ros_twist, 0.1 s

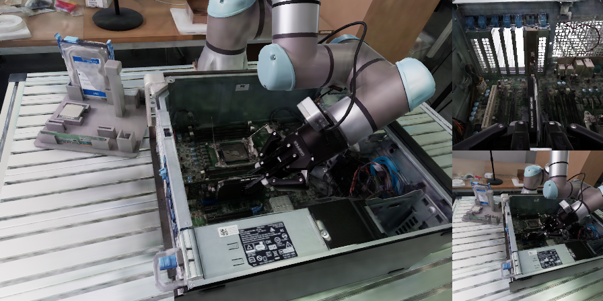R 453 -89 83, -1 -76 -65, -100 5 -4, 16. Camera 737 -292 512, -62 30 -72, 30 94 13

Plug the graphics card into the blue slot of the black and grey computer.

twist: {linear: {x: 0.000, y: 0.000, z: 0.000}, angular: {x: 0.00, y: 0.00, z: 0.00}}
gripper: {position: 0.005}
